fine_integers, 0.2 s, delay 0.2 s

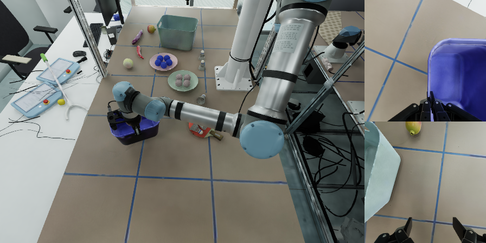R 361 -748 228, -4 0 -100, 11 -99 -1, 88. L 594 630 197, 3 -6 -100, 39 -92 7, 4. Camera 369 1119 988, 0 -58 -82, -100 -2 1
36086,-74812,22780,-31330,-1803,569,8760,59403,63036,19697,30104,6147,273,416

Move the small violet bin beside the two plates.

36088,-74810,22783,-31329,-1804,568,8760,59515,62364,20522,30060,6191,337,20
